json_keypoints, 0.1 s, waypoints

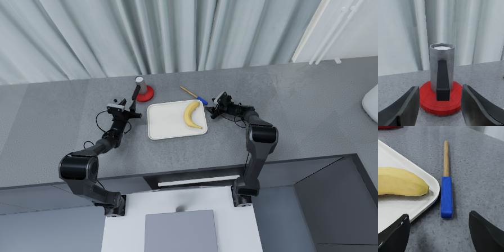R 446 -198 41, 61 65 -46, 74 -67 2, 59. L 433 210 124, 97 -25 -8, -25 -97 0, 43. Camera -178 -44 917, 50 -3 -87, -7 -100 -1
{"right": {"points": [373.0, -276.1, 96.1, 416.7, -171.7, 40.2, 474.8, -224.8, 41.8]}, "left": {"points": [317.1, 239.6, 134.2, 425.2, 179.5, 124.0, 440.8, 240.5, 124.1]}}

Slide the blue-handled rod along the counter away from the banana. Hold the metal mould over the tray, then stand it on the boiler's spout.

{"right": {"points": [374.5, -279.7, 97.9, 422.0, -175.4, 44.5, 478.8, -231.9, 44.7]}, "left": {"points": [319.6, 237.4, 125.1, 426.5, 175.3, 114.4, 443.3, 236.8, 114.4]}}
